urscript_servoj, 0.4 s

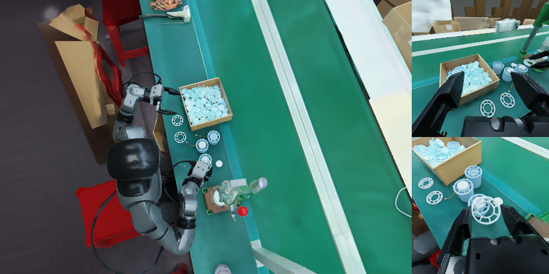R joints -33 -36 40 -41 66 55 -31, 227 26 85, 50 64 -59, 78 -62 -1, 51. L joints 16 20 77 -40 -22 46 -79, 163 286 176, 91 -34 -25, -35 -94 0, 80. Camera 188 -177 1196, 6 28 -96, 98 -20 0
servoj([-0.5681, -0.6263, 0.7024, -0.7155, 1.1510, 0.9686, -0.5381]) # right
rq_move(91) # right
servoj([0.2832, 0.3454, 1.3382, -0.7005, -0.3907, 0.8115, -1.3844]) # left
rq_move(0) # left

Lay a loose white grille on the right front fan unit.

servoj([-0.6116, -0.4942, 0.7859, -0.6010, 1.0790, 0.9607, -0.5643]) # right
rq_move(125) # right
